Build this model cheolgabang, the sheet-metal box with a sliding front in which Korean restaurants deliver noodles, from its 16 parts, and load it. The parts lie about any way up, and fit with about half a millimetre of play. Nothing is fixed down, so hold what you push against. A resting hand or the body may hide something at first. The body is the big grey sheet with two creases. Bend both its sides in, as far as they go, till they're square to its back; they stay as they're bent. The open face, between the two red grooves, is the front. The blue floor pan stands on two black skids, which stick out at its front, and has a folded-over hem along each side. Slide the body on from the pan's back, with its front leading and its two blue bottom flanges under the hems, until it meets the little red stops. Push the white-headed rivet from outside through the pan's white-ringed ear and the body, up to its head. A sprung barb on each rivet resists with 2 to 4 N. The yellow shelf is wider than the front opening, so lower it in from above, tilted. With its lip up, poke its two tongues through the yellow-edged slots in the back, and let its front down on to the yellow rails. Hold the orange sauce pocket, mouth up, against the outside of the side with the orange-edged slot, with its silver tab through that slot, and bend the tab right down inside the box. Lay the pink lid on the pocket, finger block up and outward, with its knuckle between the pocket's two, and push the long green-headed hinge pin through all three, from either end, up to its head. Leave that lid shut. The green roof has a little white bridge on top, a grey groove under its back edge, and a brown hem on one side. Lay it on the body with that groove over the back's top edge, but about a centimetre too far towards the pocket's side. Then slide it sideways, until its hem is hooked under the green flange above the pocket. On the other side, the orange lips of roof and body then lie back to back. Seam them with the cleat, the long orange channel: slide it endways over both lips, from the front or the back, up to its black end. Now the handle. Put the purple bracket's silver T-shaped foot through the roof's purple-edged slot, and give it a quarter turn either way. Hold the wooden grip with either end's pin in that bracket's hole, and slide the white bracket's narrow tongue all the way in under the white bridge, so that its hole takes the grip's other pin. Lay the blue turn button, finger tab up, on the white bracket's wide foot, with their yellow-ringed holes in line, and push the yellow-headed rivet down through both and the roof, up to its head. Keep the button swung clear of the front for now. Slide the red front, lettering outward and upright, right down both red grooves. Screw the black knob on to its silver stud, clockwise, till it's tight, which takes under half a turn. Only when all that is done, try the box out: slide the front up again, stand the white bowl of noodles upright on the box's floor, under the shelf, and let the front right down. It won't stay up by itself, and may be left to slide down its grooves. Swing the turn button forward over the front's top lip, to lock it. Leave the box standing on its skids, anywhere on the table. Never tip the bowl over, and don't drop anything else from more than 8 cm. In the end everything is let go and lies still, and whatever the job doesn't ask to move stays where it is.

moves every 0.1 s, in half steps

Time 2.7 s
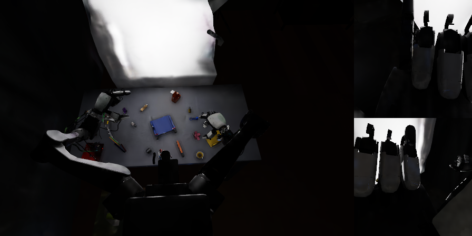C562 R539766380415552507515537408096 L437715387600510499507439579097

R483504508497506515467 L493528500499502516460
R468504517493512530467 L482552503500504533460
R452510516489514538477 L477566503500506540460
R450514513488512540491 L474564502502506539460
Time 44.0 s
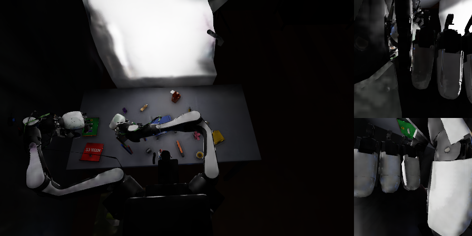C562 R425765371483597480575500434003 L375745359526587458585500552020

R534454555501514502500 L531530534492510516478
R540458565500516500500 L545540546490516520487
R529470548502512499500 L538528534493512513500
R530482553501512502500 L537532532495512514500
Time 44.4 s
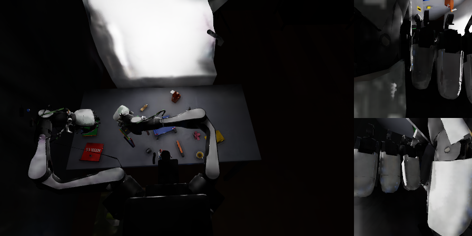C562 R431758381482597482569500428003 L381751365513587452588512546000

R536490561501514502500 L539538535496514518500
R543490570501516502500 L544546542497516522500
R534490555503514500500 L539532525495510514500
R534492555503514500500 L542528526498512511500
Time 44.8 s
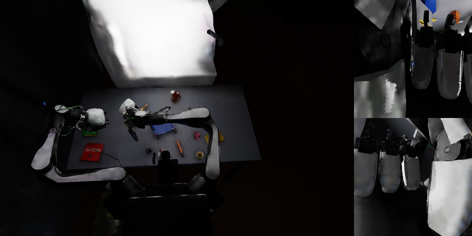C562 R438757390480597484563500422003 L388758371500586449589523539000

R537496562501514502500 L544532532501514517500
R541496570501516502500 L552542538501518522500
R534496555503512500500 L541530524500514513500
R537494555502514499500 L546528520503514510500
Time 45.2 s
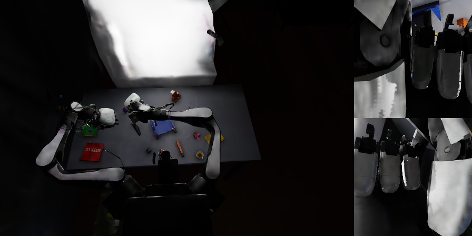C562 R444757400479597486556500417003 L396764376487586451590532531000

R539494561501514502500 L550534522505516514500
R542494571501516502500 L556542528505518516500
R532494551501512502500 L546528518503514510500
R536498553501514502500 L549526515504514509500
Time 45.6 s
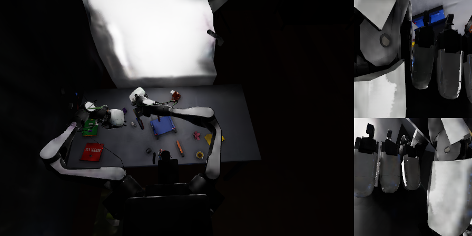C562 R450757410477597488549501413003 L404770380475586455589538524000

R538500559501514502500 L553530517506516511500
R545502569500516500500 L563538520508520511500
R534502547502512499500 L551526511505514506500
R530516545502512499500 L553524507505514504500
